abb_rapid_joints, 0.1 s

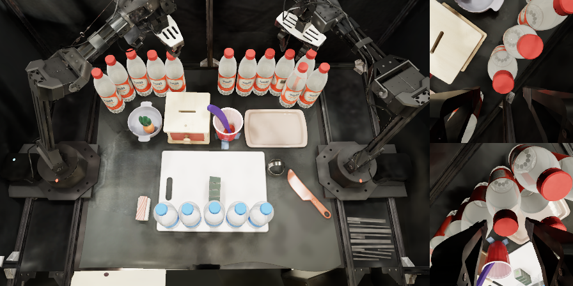R joints -60 6 -5 1 89 73, 332 -262 223, 0 0 -100, -66 -75 0, 46. L joints 42 24 -37 1 102 -174, 324 116 250, 0 0 -100, 82 58 0, 51. Camera -291 -10 1020, 37 -1 -93, 0 -100 1
T_ROB_R: MoveAbsJ [-60.0,6.4,-5.4,0.9,89.0,72.6], vmax, fine, tool0;
T_ROB_R: g_MoveTo 45.9;
T_ROB_L: MoveAbsJ [41.9,23.8,-37.0,0.6,102.4,-173.9], vmax, fine, tool0;
T_ROB_L: g_MoveTo 50.6;

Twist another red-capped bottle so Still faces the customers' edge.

T_ROB_R: MoveAbsJ [-59.9,6.2,-4.5,0.9,88.2,72.6], vmax, fine, tool0;
T_ROB_R: g_MoveTo 32.8;
T_ROB_L: g_MoveTo 51.2;
